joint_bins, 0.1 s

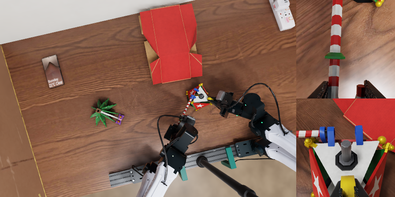R joints 21 65 15 18 -28 -16, 257 -76 114, 54 68 -49, 78 -62 0, 10. L joints -49 55 34 -40 -3 -7, 166 87 104, 37 -30 -88, -64 -77 0, 31. Camera 209 220 1043, 12 -3 -99, -23 -97 0

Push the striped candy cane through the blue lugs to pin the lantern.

128 128 128 128 128 128 0 127 130 129 129 128 127 67
